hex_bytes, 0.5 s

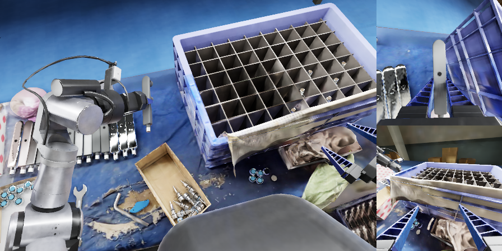R 386 510 210, -59 24 77, 79 -1 61, 103. L -135 605 372, 41 71 57, 87 -49 -2, 29. Camera 744, 0 90 43, 100 0 0

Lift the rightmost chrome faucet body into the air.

80080080080080080000093C9B96804CC92D4FAFFF
